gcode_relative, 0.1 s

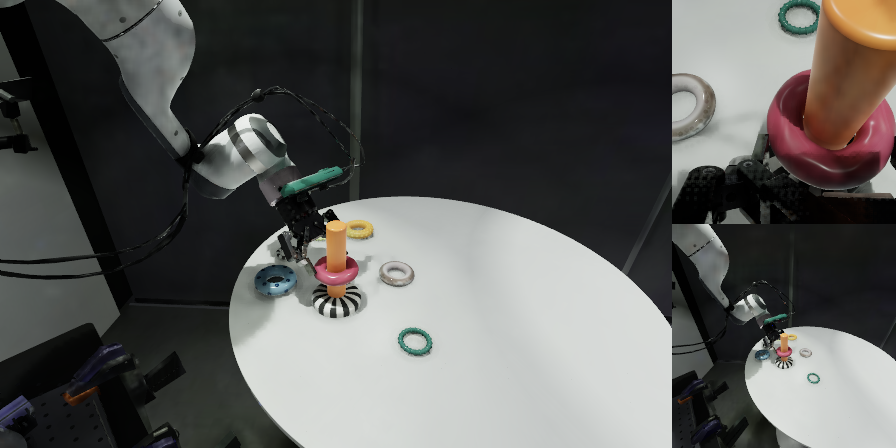R 583 -48 85, 3 -67 -74, -100 -4 0, 86. Camera 193 -485 512, 60 64 -49, 72 -69 -2

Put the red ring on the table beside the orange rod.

G91 G1 X0.0 Y-0.5 Z22.9 A0.0 B0.0 C0.0 S76.6
